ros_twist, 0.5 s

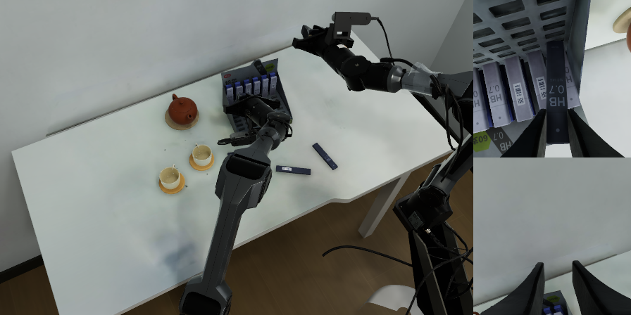R 465 -216 323, 96 -10 -25, -16 -95 -26, 26. L 502 -43 108, 89 -3 -46, 15 96 23, 17. Camera -250 365 1123, 48 -25 -84, -46 -89 0

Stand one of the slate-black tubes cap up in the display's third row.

right_twist: {linear: {x: 0.000, y: 0.000, z: 0.000}, angular: {x: 0.00, y: 0.00, z: 0.00}}
right_gripper: {position: 0.025}
left_twist: {linear: {x: 0.014, y: 0.009, z: 0.009}, angular: {x: -0.10, y: 0.10, z: 0.05}}
left_gripper: {position: 0.002}
